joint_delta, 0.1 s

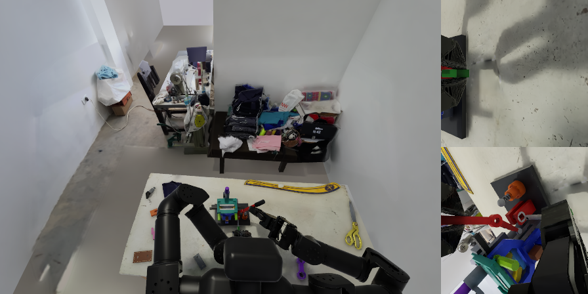R joints -32 -69 60 -145 70 8 44, 405 -62 142, 67 50 -55, -7 78 62, 12. L joints -95 12 -128 -139 -48 53 -89, 307 -6 54, 49 5 -87, -10 100 0, 11. Camera -62 75 1182, 63 3 -77, 7 -100 1

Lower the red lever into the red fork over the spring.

R508503506505510504495488 L500500500500500500500489
